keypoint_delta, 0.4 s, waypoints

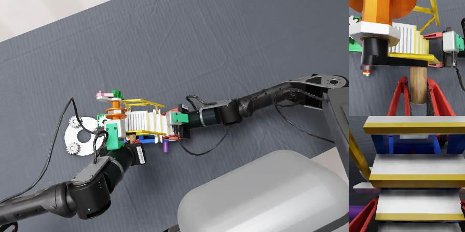R -29 873 174, -86 50 -7, -8 0 100, 72. L -107 682 90, 19 83 52, 96 -26 7, 14. Camera 923, 0 97 23, 100 0 0

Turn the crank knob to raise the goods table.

R500501499498501540505502459 L495505501484505499512498500
